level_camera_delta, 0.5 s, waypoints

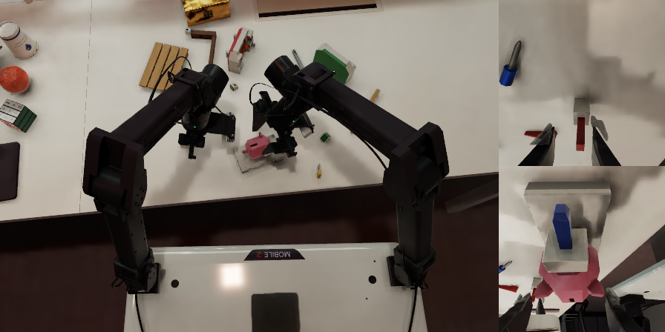R 24 809 346, -46 87 -18, 35 -1 -94, 60. L -154 845 377, -25 97 4, -5 3 -100, 33. Camera 902, 0 95 33, 100 1 0

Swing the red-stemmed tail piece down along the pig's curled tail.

R500500500500499500501 L497503496498500501501
